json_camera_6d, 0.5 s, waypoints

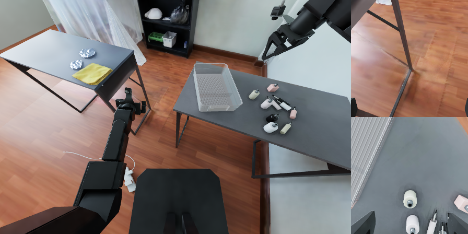R 364 -238 424, -11 34 93, 89 -39 25, 64. L -235 -85 638, -7 -48 87, 99 6 12, 99. Base. Camera 439, 1 -50 -87
{"right": {"position": [0.364, -0.238, 0.424], "rotation": [-0.448, -0.856, 0.257, 0.887, -0.389, 0.250], "gripper": 0.064}, "left": {"position": [-0.235, -0.085, 0.638], "rotation": [0.110, -0.875, -0.472, 0.991, 0.062, 0.116], "gripper": 0.099}, "base": [0.000, 0.000, 0.000]}

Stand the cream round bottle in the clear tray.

{"right": {"position": [0.393, -0.220, 0.440], "rotation": [-0.524, -0.751, 0.403, 0.852, -0.452, 0.264], "gripper": 0.056}, "left": {"position": [-0.235, -0.085, 0.638], "rotation": [0.110, -0.875, -0.472, 0.991, 0.062, 0.116], "gripper": 0.099}, "base": [0.000, 0.000, 0.000]}
